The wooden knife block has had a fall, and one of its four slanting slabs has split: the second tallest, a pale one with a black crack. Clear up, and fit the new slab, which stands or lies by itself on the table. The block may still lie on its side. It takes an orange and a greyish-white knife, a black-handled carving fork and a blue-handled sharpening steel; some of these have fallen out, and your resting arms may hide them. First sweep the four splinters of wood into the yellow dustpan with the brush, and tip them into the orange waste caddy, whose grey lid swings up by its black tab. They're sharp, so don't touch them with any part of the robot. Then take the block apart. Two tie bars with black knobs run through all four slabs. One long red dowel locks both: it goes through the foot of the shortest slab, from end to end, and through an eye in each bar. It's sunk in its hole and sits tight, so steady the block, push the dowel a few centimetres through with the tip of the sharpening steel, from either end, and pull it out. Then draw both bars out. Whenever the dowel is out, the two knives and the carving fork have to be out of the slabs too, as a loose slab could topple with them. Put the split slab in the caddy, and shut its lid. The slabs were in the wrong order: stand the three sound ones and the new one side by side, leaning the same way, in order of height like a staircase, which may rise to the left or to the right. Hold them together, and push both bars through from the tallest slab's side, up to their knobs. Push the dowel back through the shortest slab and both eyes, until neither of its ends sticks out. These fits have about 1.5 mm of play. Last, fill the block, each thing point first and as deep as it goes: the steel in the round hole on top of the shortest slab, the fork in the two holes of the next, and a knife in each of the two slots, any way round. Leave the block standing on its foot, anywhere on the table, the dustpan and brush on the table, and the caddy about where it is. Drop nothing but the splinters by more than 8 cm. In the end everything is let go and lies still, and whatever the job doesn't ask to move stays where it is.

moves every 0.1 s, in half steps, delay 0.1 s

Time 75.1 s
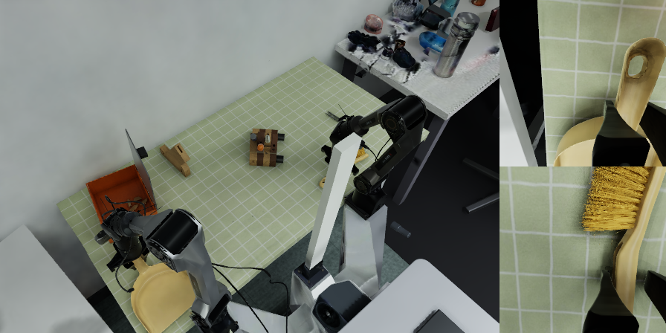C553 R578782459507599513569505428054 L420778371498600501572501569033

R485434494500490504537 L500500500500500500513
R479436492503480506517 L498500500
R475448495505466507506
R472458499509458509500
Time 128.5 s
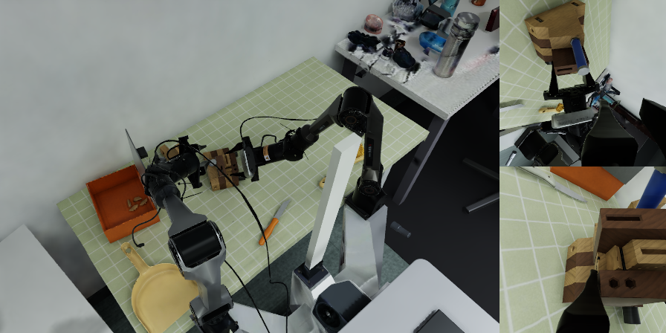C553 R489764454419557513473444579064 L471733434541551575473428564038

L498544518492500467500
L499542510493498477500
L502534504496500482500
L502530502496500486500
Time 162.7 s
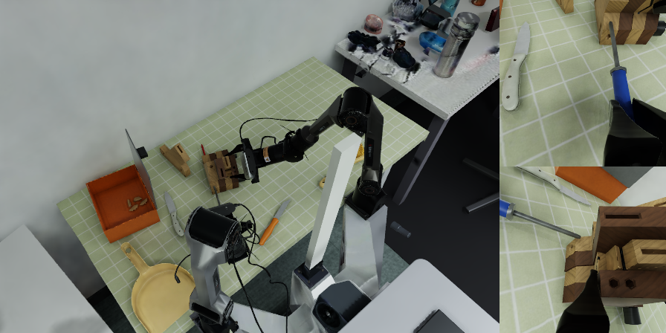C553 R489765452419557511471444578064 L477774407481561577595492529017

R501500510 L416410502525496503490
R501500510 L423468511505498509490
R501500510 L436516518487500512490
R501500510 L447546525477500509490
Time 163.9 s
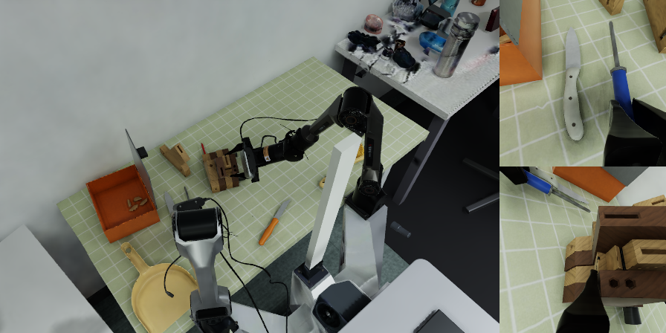C553 R489764453419557512472444578064 L456781411475569568594501533017

L499508506
L498510504
L500512502
L500512500
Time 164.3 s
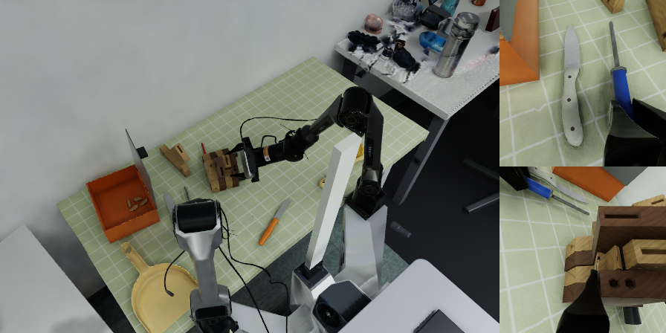C553 R489764453419557512472444578064 L456784412475568569594501533017

L500506500
hold
hold
hold
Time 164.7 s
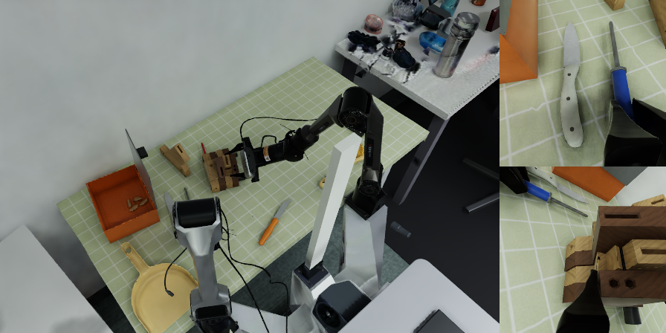C553 R489764453419557512472444578064 L456785412475568569594501533017

R500500500500500500524 L500498500502500500516
R500500500500500500524 L500498500502500500516
R502502500498500498516 L500500500502500500512
R510522497495502493500 L502502498
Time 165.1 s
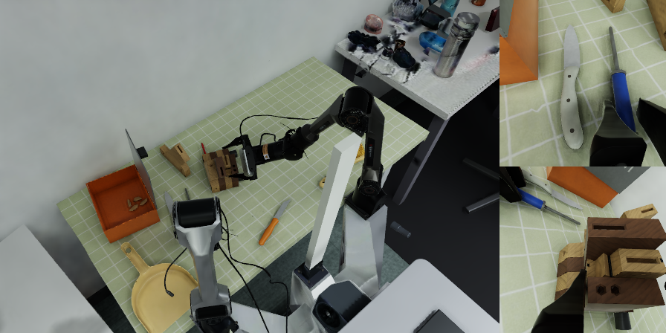C553 R488761454417554513474441576086 L456784412475567570594501533031

R510522497495502493500 L502502496
R510522497495500493500 L501504494
R510522497495500493500 L501504494
R510522497495502493500 L502504496
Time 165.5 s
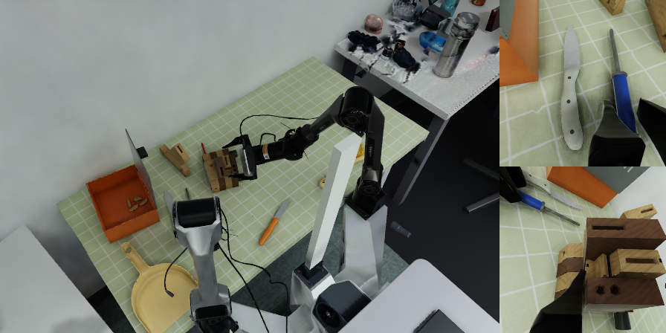C553 R488761454417554513474441577087 L456784413475566570594501533032

R510522497495502493500 L502504496
R510522497495500493500 L502504496
R510522497495500493500 L502504496
R510522497495500493500 L502504496
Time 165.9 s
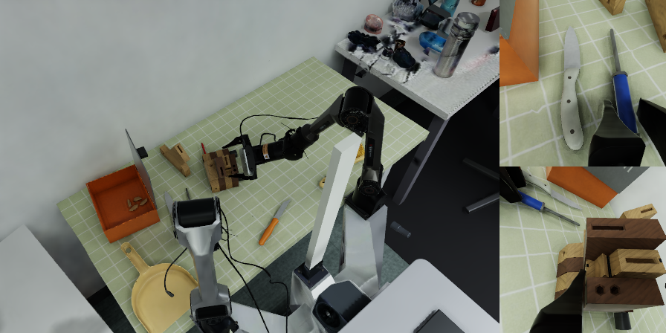C553 R488761454417554513474441577087 L456784413475566570594501533032

R510522497495502493500 L502504496
R510522497495502493500 L502504496
R510522497497502492500 L502502498
R510522497497500492500
R509522495497500492500
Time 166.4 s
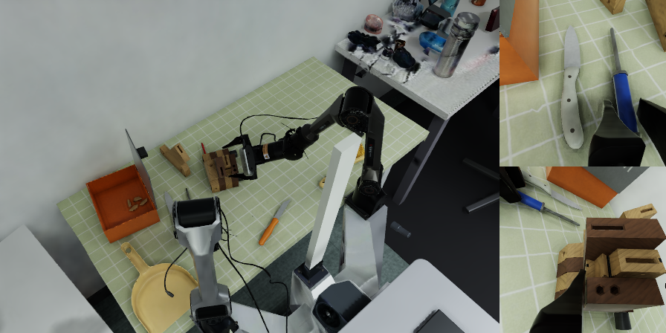C553 R488761454416554513474442577087 L456784412475566570594501533032

R509522495495500493500
R510522497497500492500
R510522497497500492500
R519530488495502491500
R528536478495500489500
R549526474495500489500
R567514474496500486500
R574498477492502487500
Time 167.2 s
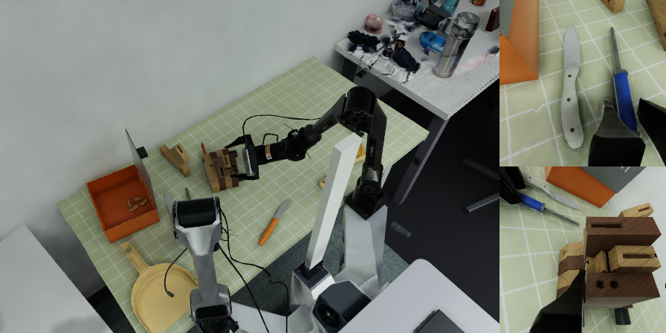C553 R491760453416553514476442578087 L456784412475567570594501533032

R572486481489504489500
R542470497475512493500
R511454511465520496500
R491450523458526499500
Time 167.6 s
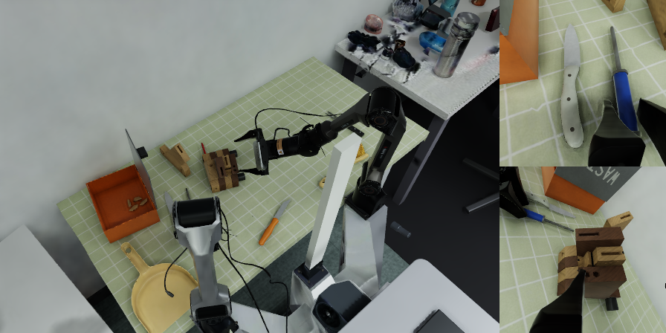C553 R497750452414550514481445581087 L456785412475567570594501533032

R482448530458530499500
R480458533456530499500
R480468533455532497500
R480482533455532495500
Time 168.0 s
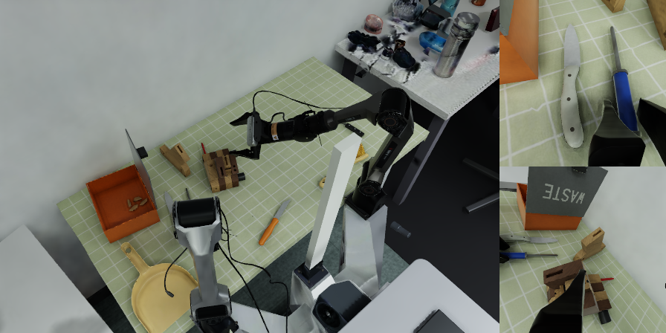C553 R491735456412546516498463593087 L456785412475567570594501533032

R480494533455532493500
R478510533454534489500
R476528533454534485500
R478548531453534482500
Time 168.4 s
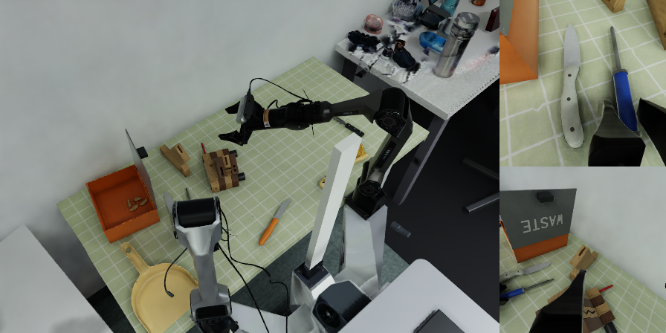C553 R486726462413545521516484597087 L456785412475567570594501533032

R477560527453536482500
R477574525455538479500
R479580527457538479500
R481590528461540477500
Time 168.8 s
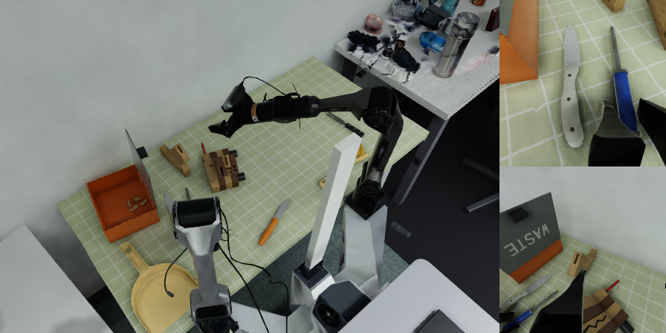C553 R480727467418552526534507594087 L456785412475567570594501533032

R483596528463540474500
R483604526462542472500
R485610526466540470500
R489616524466542470500
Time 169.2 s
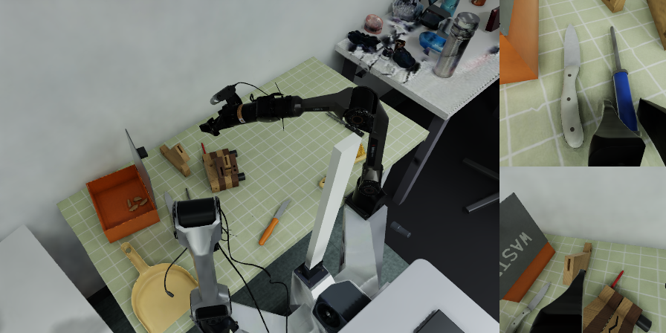C553 R474735471427562531553521582087 L456785412475567570594501533032

R491620523466544470500
R492624521468546470500
R494626521470546467500
R498624516474544467500
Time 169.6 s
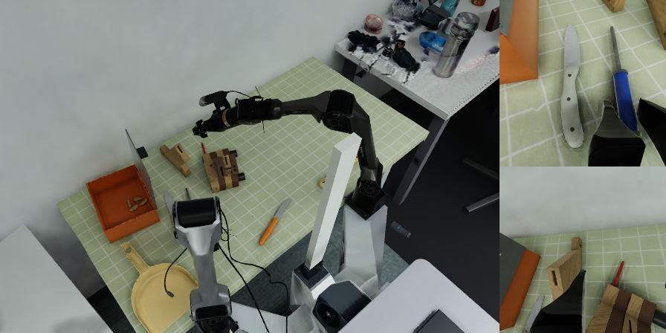C553 R469747476440573534571528565087 L456785412475567570594501533032

R503614512478540468500
R507602507482534472500
R514578502489524477500
R518570500491520479500
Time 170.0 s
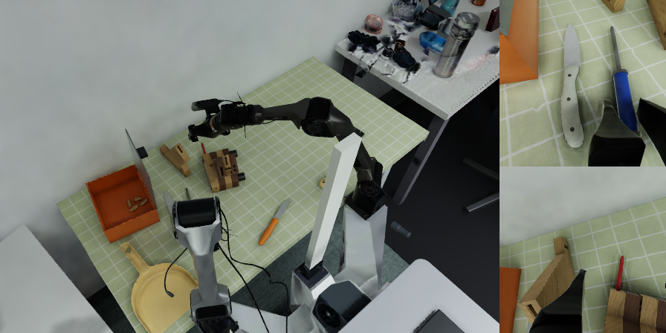C553 R465759479453581536584527547087 L456785412475567570594501533032

R518564498491518479500
R516564500491518479500
R518564498493516479500
R522562495493516479500
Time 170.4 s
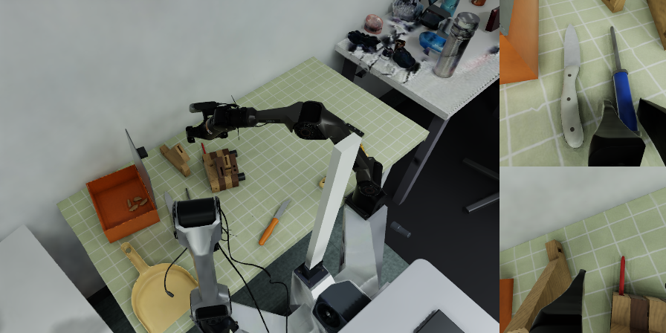C553 R463763480458583537588526540087 L456785412475567570594501533032

R522560495494514481500
R522556495494514481500
R522556495494514481500
R523552493494512481500
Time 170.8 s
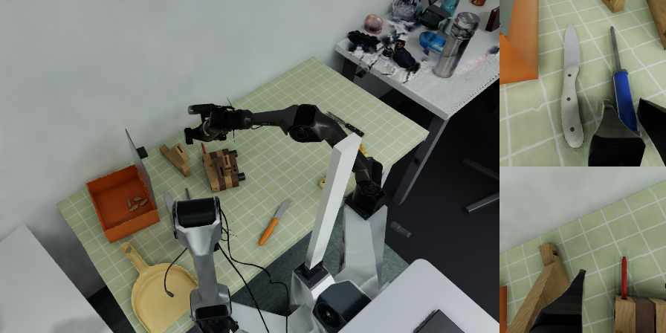C553 R462766481462585537590525535087 L456785412475567570594501533032

R525548491496510482500
R527542491496508482500
R527540491498506484500
R527538491498506484500
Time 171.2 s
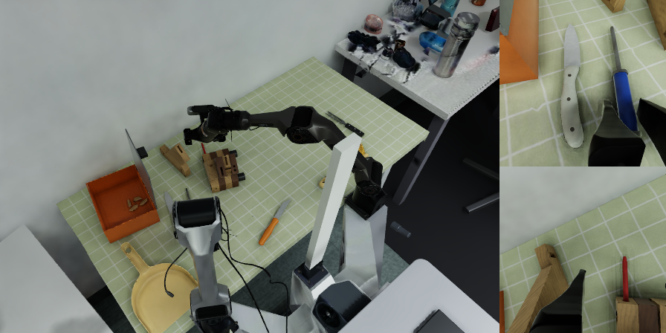C553 R462768481464586537591524533087 L456785412475567570594501533032

R527538491498504484500
R527538491498504484500
R527540491498504484500
R527540491498504484500
R527538491498504484500
R525538491498504484500
R525538491498504484500
R527538491498504484500
R527538491498504484500
R500500500500500500500
hold
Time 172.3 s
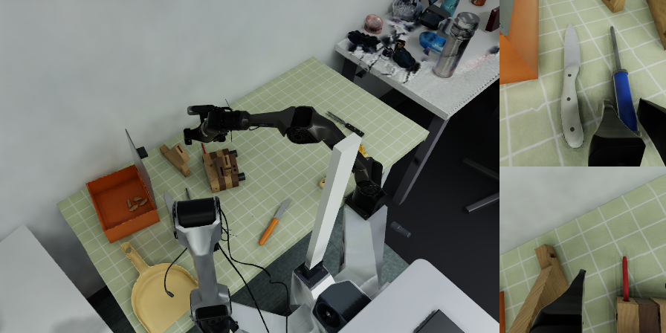C553 R461768481464586537591525532087 L456785412475567570594501533032

R504506498
R512514497499502492500
R518522496499502490500
R520526496499502488500
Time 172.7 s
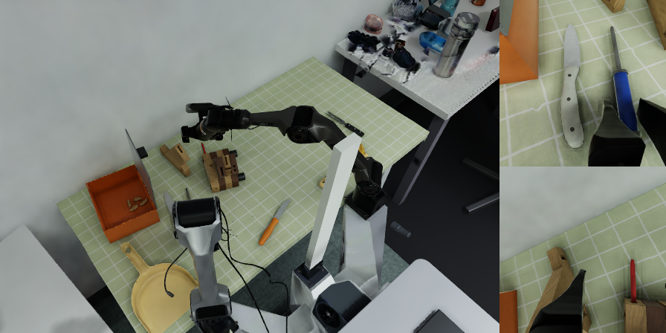C553 R459765481459584537590529534087 L456785412475567570594501533032

R520528496499502488500
R522528495499502488500
R522528495499502488500
R522528495498504486500
R524530497498504486500
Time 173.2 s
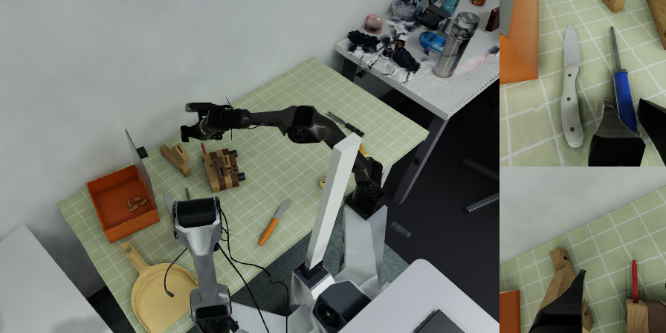C553 R459764481458583537589530534087 L456785412475567570594501533032

R524532497498504486500
R524532495498504486500
R524532497498504486500
R518524498499502490500
R506508499500500496500
R500502500500500500500
R504506500
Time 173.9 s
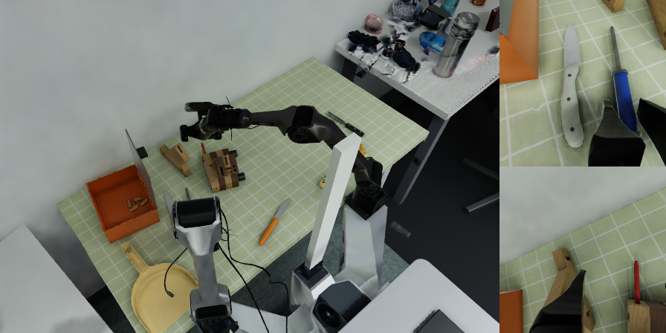C553 R457763481456582537588532535087 L456785412475567570594501533032

R512512501499502494500
R516520500499504490500
R518524500499504488500
R520526500499504488500
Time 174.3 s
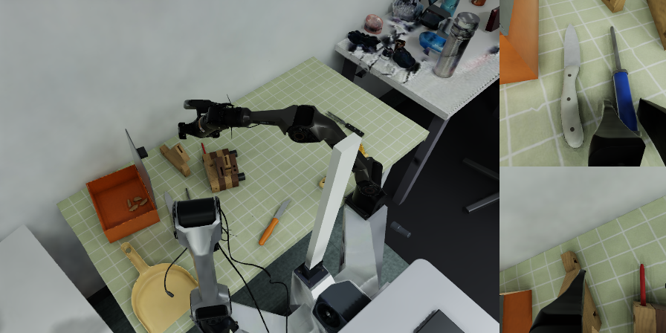C553 R456761481453580537587534535087 L456785412475567570594501533032

R522530497498504486500
R522532497498504486500
R522532499498504486500
R524532497498504486500
R524532497498504486500
R522532497498504486500
R522532499498504486500
R524532497498504486500
R524532497498504486500
R528540497498504484460
R534548496498504480460
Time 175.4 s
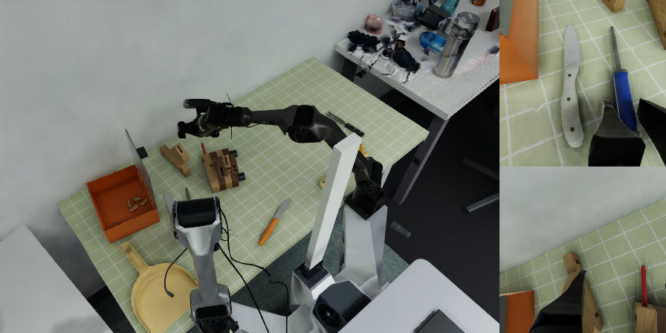C553 R456760481453580537587535535080 L456785412475567570594501533032

R537554493497506478460
R541556493497506476477
R543558493497508474489
R545562492497508472500
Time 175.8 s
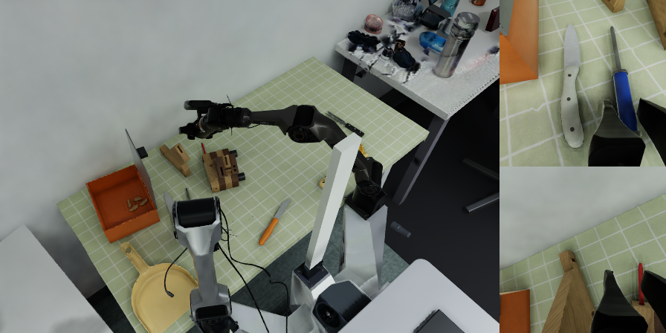C553 R457762481455581536588533535032 L456785412475567570594501533032

R545562490497508472500
R543564491497506474500
R541562491499506474500
R541560491499506474500
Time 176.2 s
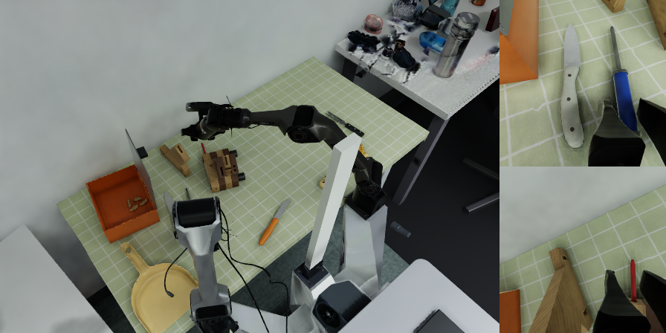C553 R459764481459584536590529533030 L456785412475567570594501533032

R541560491499506474500
R543560491499506474500
R539554491497506478500
R535550492498506480500
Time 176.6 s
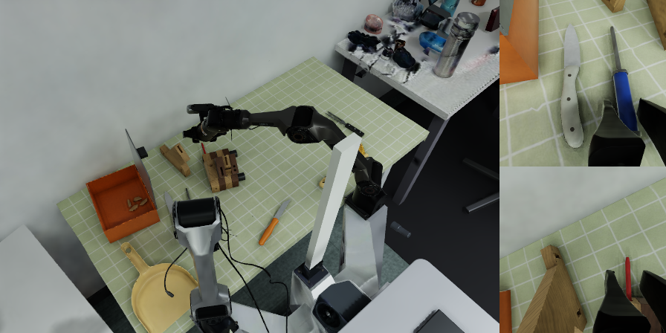C553 R461766481462585537591526532030 L456785412475567570594501533032

R533546492500504480500
R531544492500504480500
R531544492500504480500
R531544492500504482500
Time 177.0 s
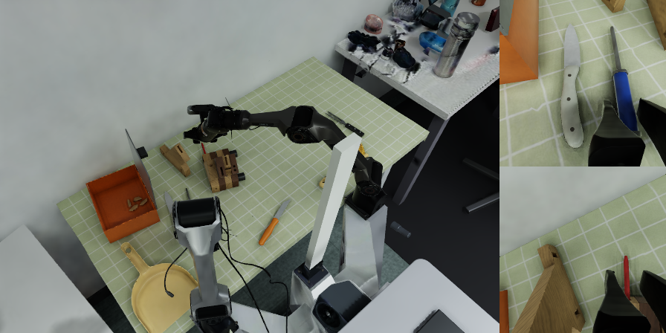C553 R461767481463585537591526532030 L456785412475567570594501533032

R529542492500504482500
R529542492500504482500
R529540492500504482500
R529540492500504482500
R529540492500504482500
R529540492500504482500
R529540492500504482500
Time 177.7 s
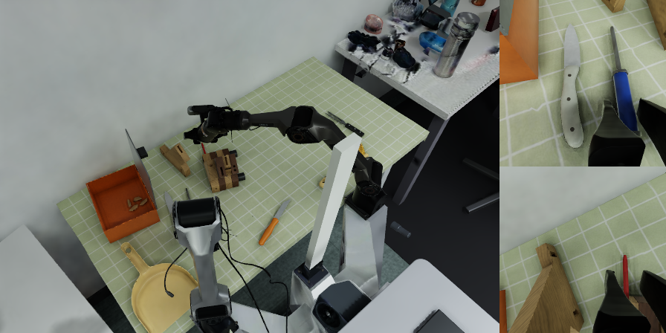C553 R462768480465586537592524532030 L456785412475567570594501533032

R524536495498504486500
R516526496499502490500
R508512499
R506504499
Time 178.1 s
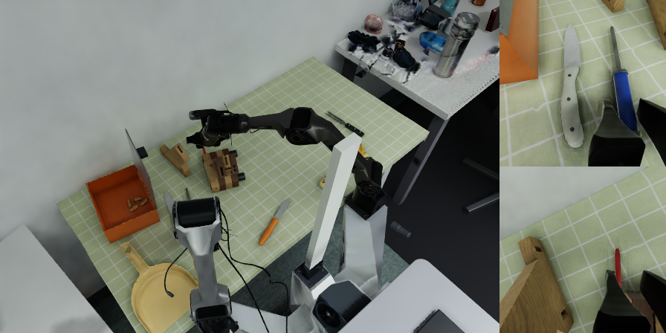C553 R464772480470588537593519531030 L456785412475567570594501533032

R504502500
R504502500
R504502500
R504502500
R504502500
R504502500
R504502500
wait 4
R495512505
R491522507
R489528509500498500500
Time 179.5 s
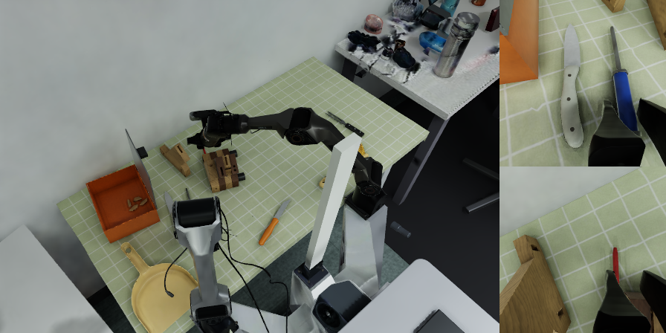C553 R465773480471589537594518531030 L456785412475567570594501533032

R487522510
R485514510
R483510510501498506500
R484508514501498506500
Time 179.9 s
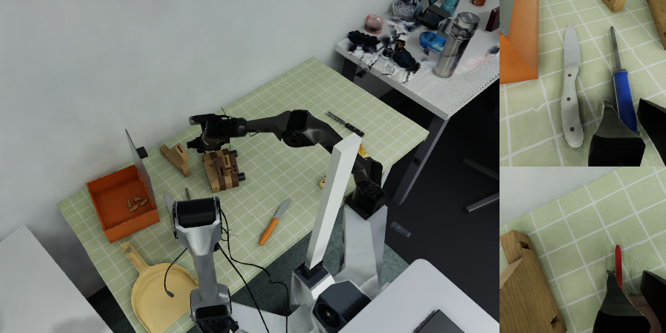C553 R465778480473589536594516531030 L456785412475567570594501533032

R484510516501498506500
R486510518
R488506516
R490500513
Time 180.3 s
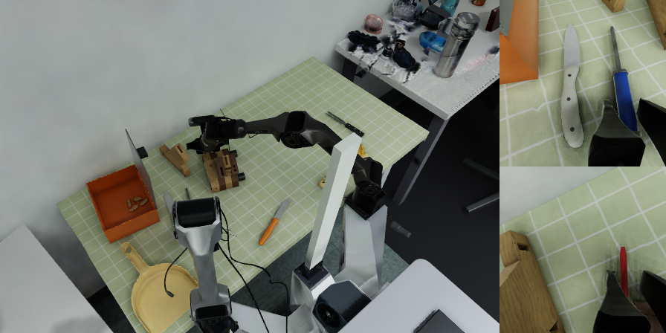C553 R464780480472589536594517531030 L456785412475567570594501533032

R489496511
R489494509
R491494509
R491496509
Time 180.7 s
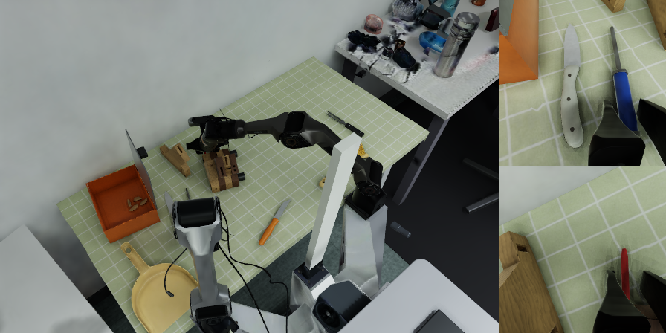C553 R463780481472589536593517531030 L456785412475567570594501533032

R491496509
R491496509
R491496509
R493496509
R493496509
R493496509
R495496507
R495496507
R495498507
R495498507
R495498507
R495496507
R495496505
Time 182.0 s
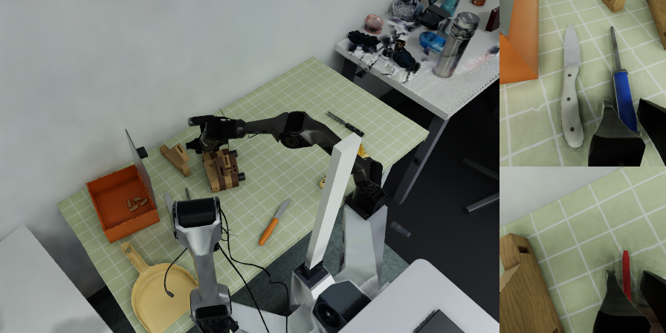C553 R463780481471589536593517532030 L456785412475567570594501533032

R497496504
R496498502
R496498502
R496498502
R496498502
R496498502
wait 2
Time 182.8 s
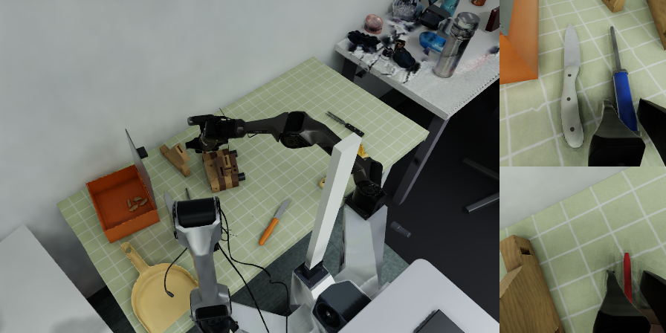C553 R462780482471588536593518532030 L456785412475567570594501533032

hold
hold
hold
R500500500500500500470
R502500500500500500470
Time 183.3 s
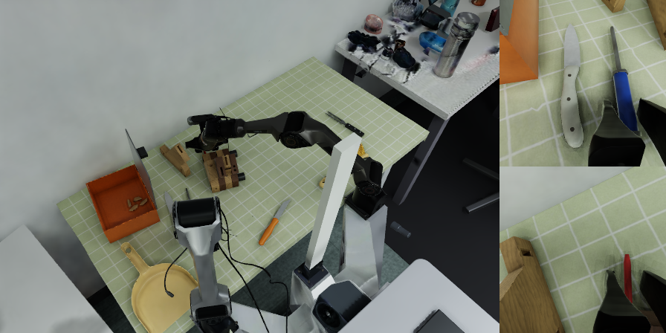C553 R462780482470588536593518532023 L456785412475567570594501533032

R500500500500500500484
R500500500500500500495
R500500500500500500495
R500500500500500500495
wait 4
R497500512498500504495
R493498525497500508495
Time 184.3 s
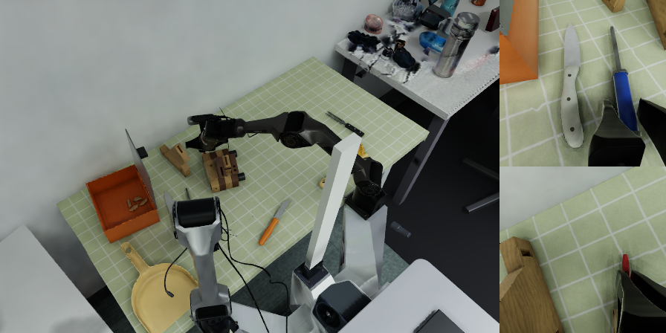C553 R462780482470588536593518532006 L456785412475567570594501533032

R488498536495500513495
R487498540496500515495
R486498538496500515495
R486498536496500515495
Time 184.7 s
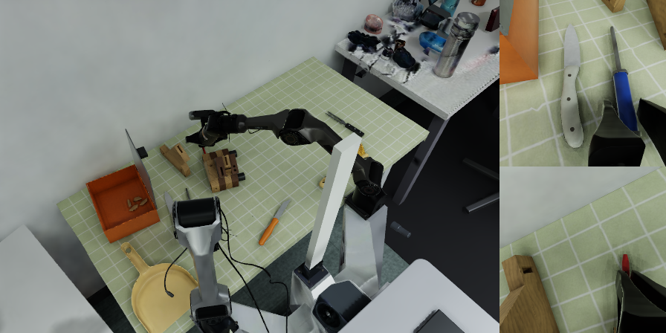C553 R461780488465587535592525531006 L456785412475567570594501533032

R486496536498500514495
R486496536498500514495
R491496523499498508495
R491494521501498508495
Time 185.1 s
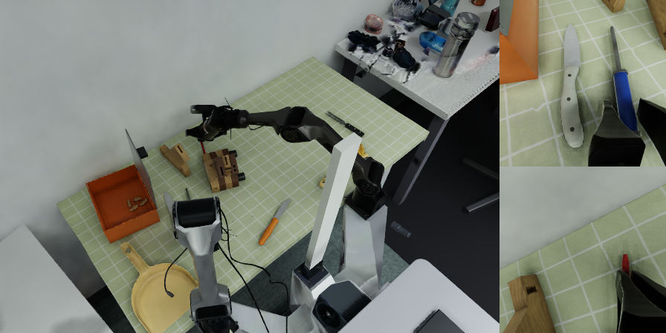C553 R459780494459584534590532531006 L456785412475567570594501533032

R490492519503498508495
R491492521503500508495
R494492515503500506495
R494492513503500506495
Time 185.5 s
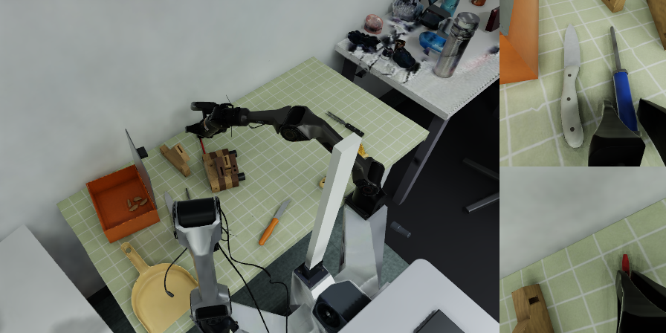C553 R458780498455583535588535531006 L456785412475567570594501533032

R494492513503498506495
R494492515505498505495
R494492517505500505495
R494492515503500506495
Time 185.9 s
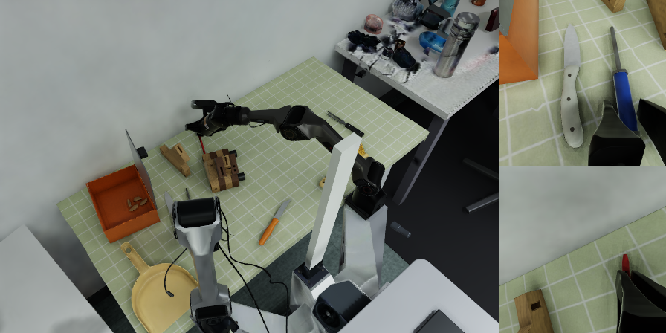C553 R458779500453581535587537532006 L456785412475567570594501533032

R495494511
R497494506
R498496502
R498496500
